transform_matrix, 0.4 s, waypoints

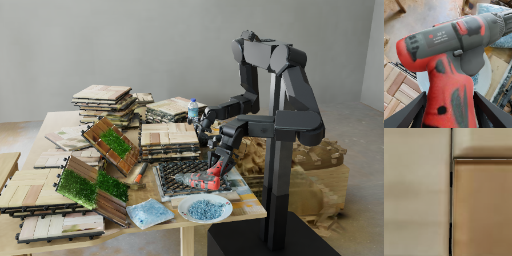R 260 -207 64, 38 -7 -92, -21 -98 -1, 100. L 417 396 187, 50 23 -83, 42 -91 1, 57. Camera 984 1687 878, -32 -88 -34, -94 34 0
right matrix: 0.902 -0.206 0.380 0.260 -0.193 -0.979 -0.073 -0.207 0.387 -0.007 -0.922 0.064; gripper: 0.100
left matrix: 0.754 0.421 0.504 0.417 0.354 -0.907 0.229 0.396 0.553 0.006 -0.833 0.187; gripper: 0.057

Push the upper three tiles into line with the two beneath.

right matrix: 0.886 -0.216 0.410 0.245 -0.198 -0.976 -0.086 -0.204 0.419 -0.004 -0.908 0.103
left matrix: 0.754 0.422 0.504 0.417 0.354 -0.907 0.228 0.396 0.554 0.007 -0.833 0.186; gripper: 0.016
